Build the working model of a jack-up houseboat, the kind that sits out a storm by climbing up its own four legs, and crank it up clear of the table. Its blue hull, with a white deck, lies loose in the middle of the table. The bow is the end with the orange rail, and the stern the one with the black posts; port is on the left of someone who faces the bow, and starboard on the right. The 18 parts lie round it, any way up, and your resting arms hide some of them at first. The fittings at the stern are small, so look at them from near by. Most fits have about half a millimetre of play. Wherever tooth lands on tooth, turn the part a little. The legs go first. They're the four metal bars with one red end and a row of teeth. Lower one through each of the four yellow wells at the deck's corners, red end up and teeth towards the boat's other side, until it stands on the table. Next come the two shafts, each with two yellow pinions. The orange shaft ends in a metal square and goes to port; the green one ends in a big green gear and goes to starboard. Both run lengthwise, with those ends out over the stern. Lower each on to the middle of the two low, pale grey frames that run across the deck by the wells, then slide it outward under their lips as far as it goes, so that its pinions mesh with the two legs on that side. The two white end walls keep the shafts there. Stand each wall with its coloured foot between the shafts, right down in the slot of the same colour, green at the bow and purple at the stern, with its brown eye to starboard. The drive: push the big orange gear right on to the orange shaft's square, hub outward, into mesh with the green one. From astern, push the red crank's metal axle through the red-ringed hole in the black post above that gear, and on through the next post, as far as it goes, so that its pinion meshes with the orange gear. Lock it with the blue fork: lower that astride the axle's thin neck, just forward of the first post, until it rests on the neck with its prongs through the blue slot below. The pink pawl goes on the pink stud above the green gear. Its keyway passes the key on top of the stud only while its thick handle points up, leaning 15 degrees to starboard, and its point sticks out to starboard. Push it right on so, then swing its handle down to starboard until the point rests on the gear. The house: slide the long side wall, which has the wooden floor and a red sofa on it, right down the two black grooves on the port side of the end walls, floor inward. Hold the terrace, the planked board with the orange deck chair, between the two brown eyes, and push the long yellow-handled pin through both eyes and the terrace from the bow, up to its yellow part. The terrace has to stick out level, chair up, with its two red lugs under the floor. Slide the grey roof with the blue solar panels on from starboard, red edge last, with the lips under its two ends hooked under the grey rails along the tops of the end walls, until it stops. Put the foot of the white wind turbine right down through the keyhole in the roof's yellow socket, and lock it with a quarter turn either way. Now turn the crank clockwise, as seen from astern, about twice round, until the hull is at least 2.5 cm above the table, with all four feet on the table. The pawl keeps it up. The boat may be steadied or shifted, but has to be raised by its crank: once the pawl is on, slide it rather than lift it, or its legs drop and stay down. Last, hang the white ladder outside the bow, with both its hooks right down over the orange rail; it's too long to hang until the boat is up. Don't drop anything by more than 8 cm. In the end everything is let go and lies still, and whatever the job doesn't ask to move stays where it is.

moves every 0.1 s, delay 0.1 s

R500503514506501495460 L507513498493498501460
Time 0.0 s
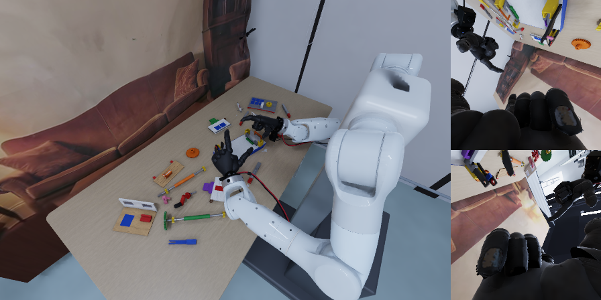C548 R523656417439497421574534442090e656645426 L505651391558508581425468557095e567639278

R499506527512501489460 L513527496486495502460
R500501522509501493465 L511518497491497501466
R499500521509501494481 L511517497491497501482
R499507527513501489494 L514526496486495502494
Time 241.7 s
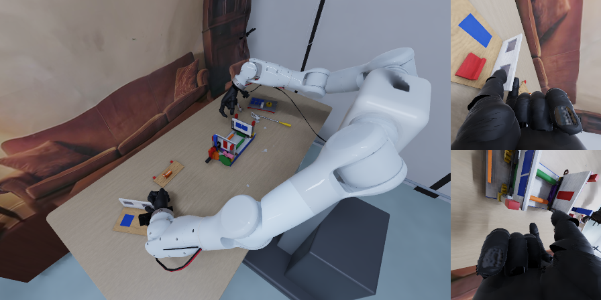C548 R501669466492552415560434454043e597619459 L415695349430571510514500599023e509618299

L500501499499500500488
L501502499
L501502498
hold
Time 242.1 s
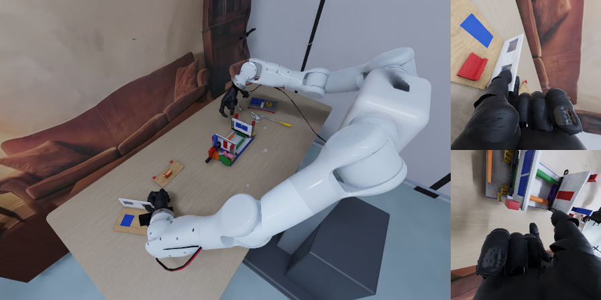C548 R501669466492552415560434454043e597619459 L414695349430571510514500599010e509618300

hold
L500502498
L500502498
hold
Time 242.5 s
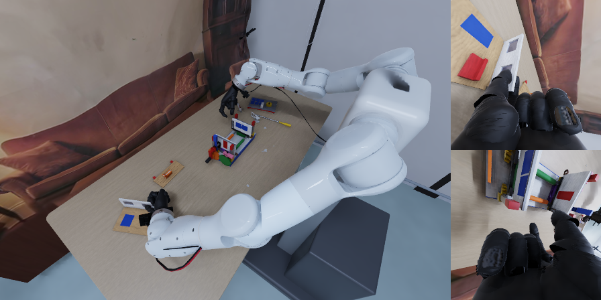C548 R501669466492552415560434454043e597619459 L414696348430571509514501599010e509618300

hold
hold
L500500501500500500491
L500499501500500500491
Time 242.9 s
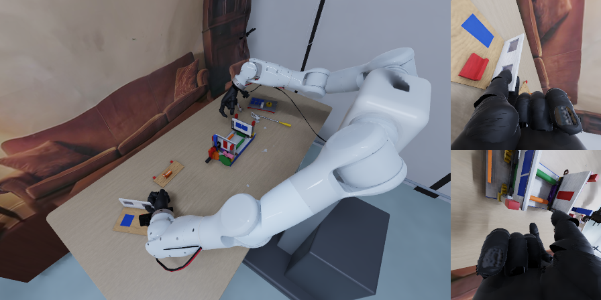C548 R501669466492552415560434454043e597619459 L415696349430571509514501599004e509619300

hold
hold
L499500498
hold
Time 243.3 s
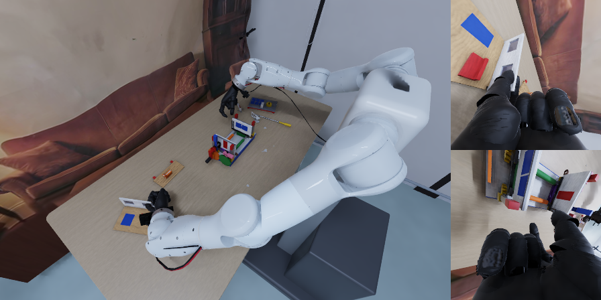C548 R501669466492552415560434454043e597619459 L415695349430571510514501599004e509618299

hold
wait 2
L508496506501495500499
L515493512500490500499
L529496522500488499499
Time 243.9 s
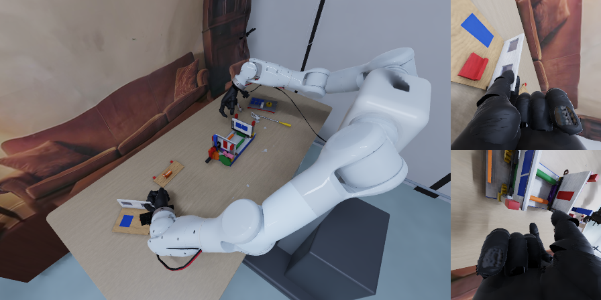C548 R501669466492552415560434454043e597619459 L414694349429570504507501600004e510617294

L536500531501486499499
L527502523501493499499
L525501520501492499499
L523500517500484500499
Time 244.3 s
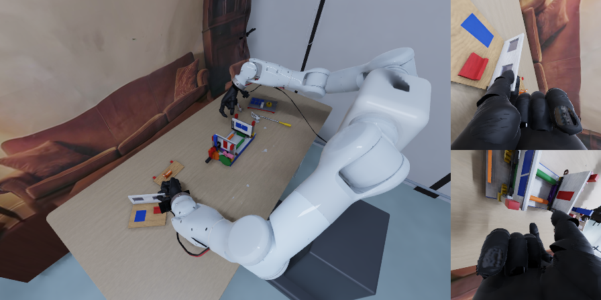C548 R501669466492552415560434454043e597619459 L424694357430571491489501599004e513614284

L523500520502492499499
L523500522502492499499
L523499518500484500499
L523500522501491499499
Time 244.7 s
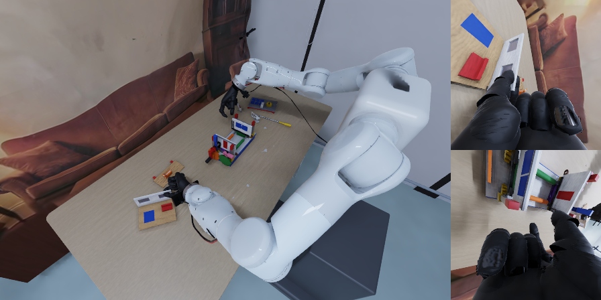C548 R501669466492552415560434454043e597619459 L432694362433570477469501595004e515616284

L521500521501492499499
L517500514500488500499
L523501522502491499499
L517501515501492500499
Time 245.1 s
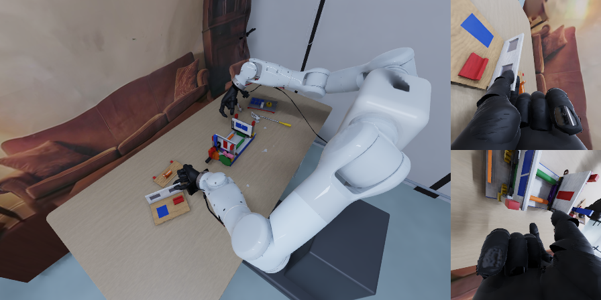C548 R501669466492552415560434454043e597619459 L442694371438571467453501588004e516622289

L512501512500493500499
L511501511501494499499
L509500509501495500499
L506500507500496500499
